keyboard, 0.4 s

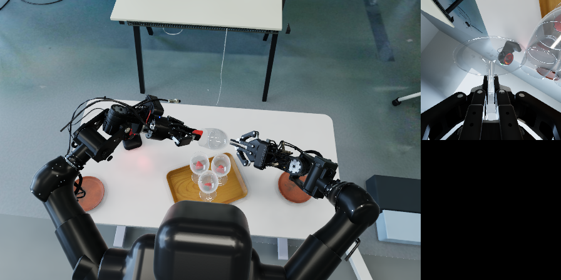R 105 1012 508, -73 43 53, -25 56 -79, 10. L -34 910 484, 82 56 13, 38 -36 -85, 29. Camera 1293, 2 89 45, 100 -2 0

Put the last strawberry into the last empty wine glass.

R> x10 L> d9 f6 w1 x11
